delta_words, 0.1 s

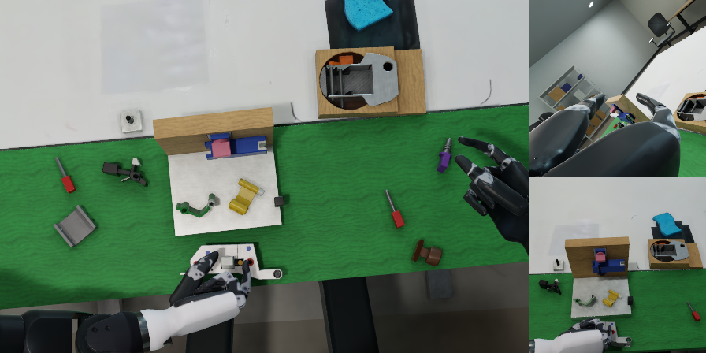R 265 981 161, -85 -12 51, 29 72 64, 38, tips 6 93 173, 8 149 188, -6 94 121, -25 98 124, -43 98 120. L -54 1133 20, 17 49 85, 95 14 -28, 38, tips 4 113 164, 5 174 168, 14 113 108, 34 116 106, 51 119 104. Camera 1218, 0 99 13, 100 0 0

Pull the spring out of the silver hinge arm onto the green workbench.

R right 0 open 7t500500500i500500500l500500500 L right 3 down 5 near 13 tipnear 1 ccw 5 tipright 4 open 7t500500500i500499500
